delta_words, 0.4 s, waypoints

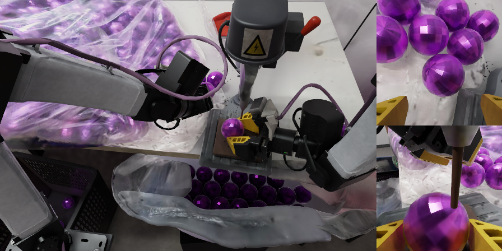R 87 491 357, -87 22 44, 45 1 89, 53. L -21 483 445, 20 71 67, 94 -34 8, 66. Camera 550, -4 79 61, 100 5 0

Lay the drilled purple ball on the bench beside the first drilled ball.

R right 63 up 2 away 11 tipnear 8 cw 4 tipright 6 close 5 L right 8 down 25 away 24 cw 1 close 1
